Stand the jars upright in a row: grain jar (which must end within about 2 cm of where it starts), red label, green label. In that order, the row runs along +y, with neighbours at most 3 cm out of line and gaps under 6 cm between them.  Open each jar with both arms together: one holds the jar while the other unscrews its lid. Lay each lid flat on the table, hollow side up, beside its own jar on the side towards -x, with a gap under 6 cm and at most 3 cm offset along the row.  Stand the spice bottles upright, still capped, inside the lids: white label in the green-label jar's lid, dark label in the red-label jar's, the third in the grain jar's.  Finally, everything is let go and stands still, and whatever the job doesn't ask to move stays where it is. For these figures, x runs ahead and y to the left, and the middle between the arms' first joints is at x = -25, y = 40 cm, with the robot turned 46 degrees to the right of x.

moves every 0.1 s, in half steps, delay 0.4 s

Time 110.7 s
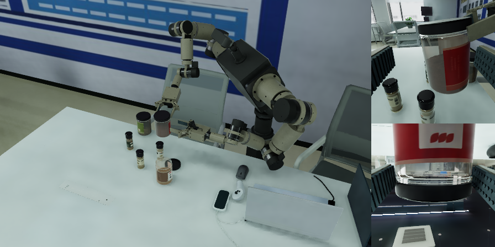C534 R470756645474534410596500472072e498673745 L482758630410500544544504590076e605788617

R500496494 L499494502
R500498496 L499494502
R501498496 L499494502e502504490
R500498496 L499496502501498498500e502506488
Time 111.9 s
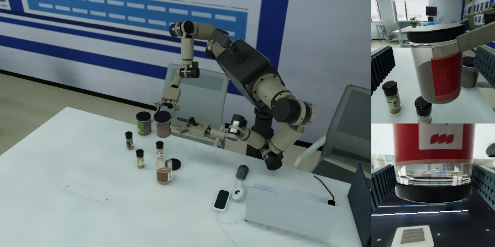C534 R470754641474534410596500473072e499673744 L481755632409500541541501591076e605788617

R501498496 L499496502e500504489
Le501506485
hold
hold
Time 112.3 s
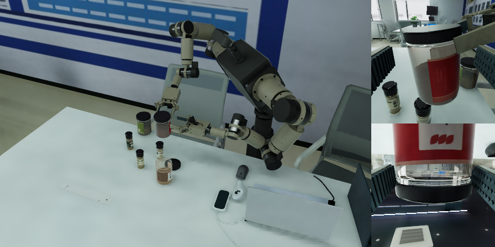C534 R470754640475534409596500474072e499673744 L481754632408500540540500592076e605788617

hold
hold
L492508504
L483514506
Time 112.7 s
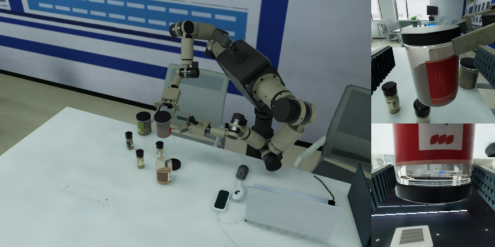C534 R470754640475534409596500474072e499673744 L481753632408500540540500592076e604788616

R500500500497500501490 L481516506
L483514504
R500502500498500499490 L483512504
L485510505e495504485
L488510504e496504483
R500500500497500501490 L489510502
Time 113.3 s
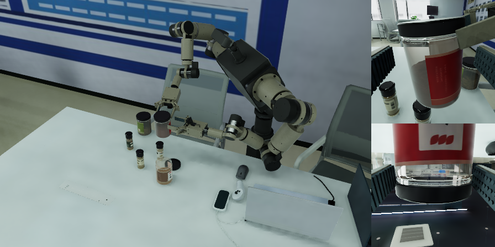C534 R470754640475533409596500473072e499673744 L478756633408500540540500592076e604788616

L492506504
R500502500497500501490 L492502504
R500500500496500500490e485512505 L490500505
R500502500496500500490e483514504 L490500505
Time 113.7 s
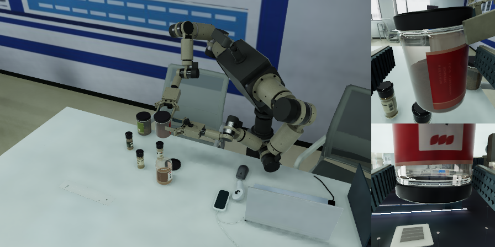C534 R470754639475532409596500473072e498674744 L475758634408500540540500592076e602789614

L490502503
R500502500496500500490 L492500504e496502488
R500500500495500502490 L494500504e496502488
R498502499495500502490 L495500502
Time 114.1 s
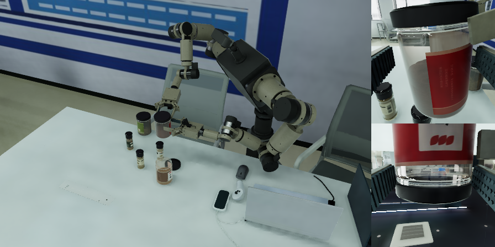C534 R470754639475530408596500473072e497675744 L473759635408500540540500592076e601788614

L493500502
L493500502
R500500500496500500490 L495500502
L497500503
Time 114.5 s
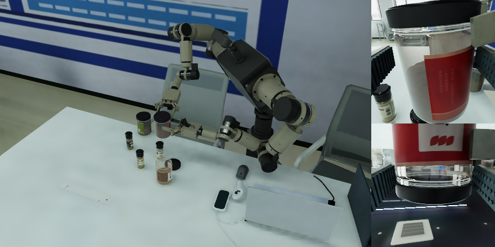C534 R470754639475528407596500473071e496676744 L471759636408500540540500592076e600788612

R500500500496500500490 L497500501
L496500500
R500502500495500502490 L495500502
R501500498495500502490e481520506 L495498502
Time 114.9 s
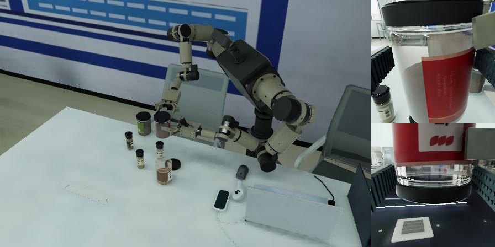C534 R470754639474526407596500473071e495678744 L470759636408500540540500592076e599788613

Re484514509 Le499504487
L497500501e499504485
L497500503
L497500503
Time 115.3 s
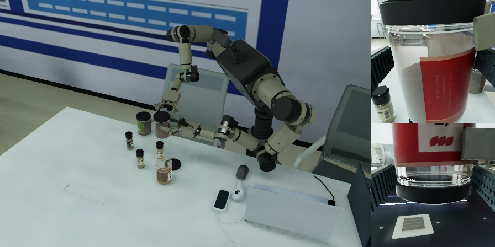C534 R470754639474524406596500473071e494680744 L469759636408501540540500592077e598788613

L495500502
L497500503
L499498502500500500507
hold
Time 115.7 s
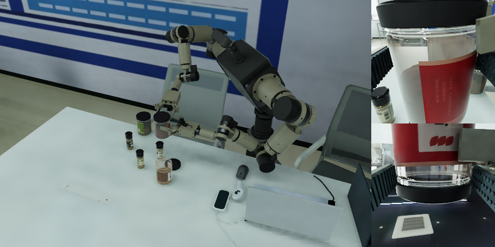C534 R470754639474523406596500473071e492680745 L468759636408500540540500592079e598788611

L499500502500500500490
hold
hold
hold
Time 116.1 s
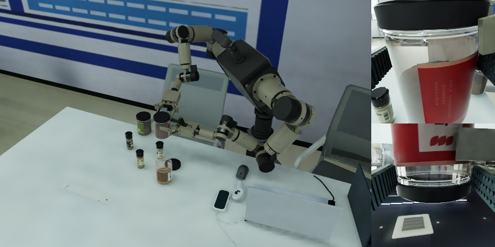C534 R470754639474523406596500473070e492680745 L468759637408501540540500592079e597788611

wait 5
R502500501497500501514
R502500501497500501506
R500500500498500499506
hold
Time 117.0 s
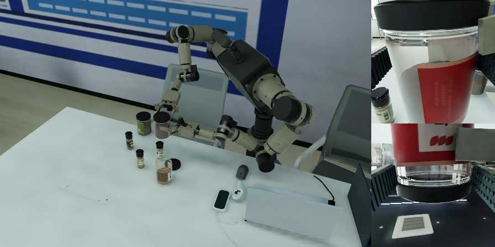C534 R470754639474523406596500473070e492681745 L468759637408501539539500592079e597788612

hold
hold
hold
R501500498503500499500
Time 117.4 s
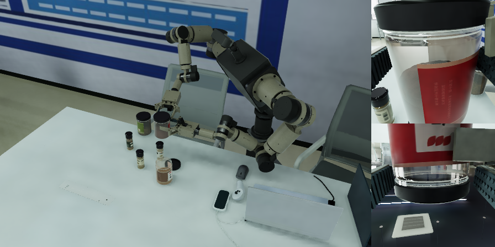C534 R470754639474523406596500473074e492681745 L468759637408501540540500592079e597788612

R500500496
R498496495503500499500
hold
R501498498503500499500
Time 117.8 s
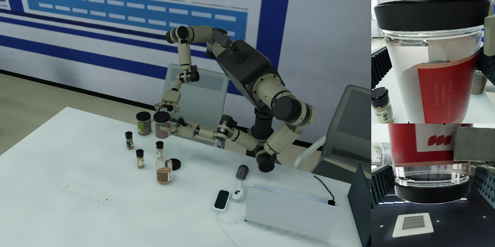C534 R470755639474524406596500473074e492681745 L468759637408501540540500592079e597788612

R500498496504500500500
R500498494504500500500
R500498496
Le500504489
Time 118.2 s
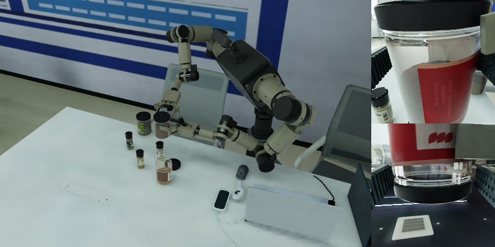C534 R470754639474525407596500473075e493680745 L468759637408501540540500592079e597788612

Le500504489
R500500500503500499460
R500500500503500499460
R503498499500500500460
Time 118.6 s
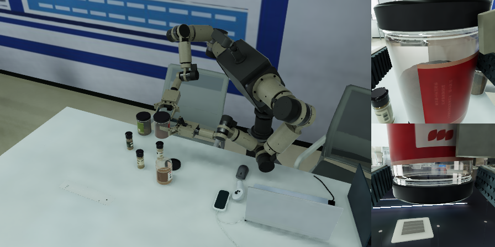C534 R470754638474527407596500473077e494678745 L468759637408501540540499592079e597788611

R503500499500500500460
R500500500500498500460
hold
L500500500500502500490
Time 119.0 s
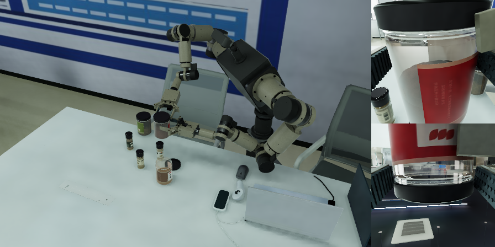C534 R469754638474527407596500473074e494678745 L468759637408501539539500592079e597788611

R500500500501498498490
R500500500501496498490 L500500500500504500490
R500500500500496500490 L500500500500506500490
R498502499502496501490 L500500500499506502490
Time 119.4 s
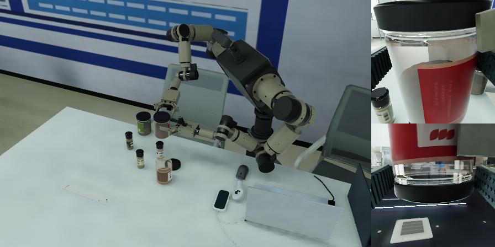C534 R469754638475527407597500474074e493678745 L468759637408501540540500592079e597788610

R498502499503494499490 L500500500500506500490
R500500500501494498490 L500500500500506500490
R500500500500494500490 L500500500500506500490
R500500500500494500490 L500500500498506499490
